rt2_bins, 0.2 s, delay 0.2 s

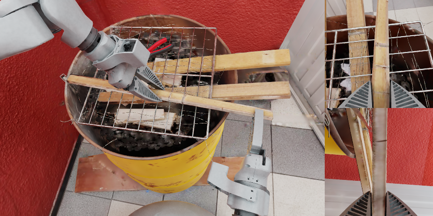R 529 -173 208, 100 -9 2, -1 8 100, 22. L 568 104 199, 1 -53 -85, -100 6 -6, 28. Camera 246 -25 776, 43 17 -89, 19 -98 -9

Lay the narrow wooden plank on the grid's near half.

0 128 128 127 128 128 128 255 129 128 128 128 128 128 255
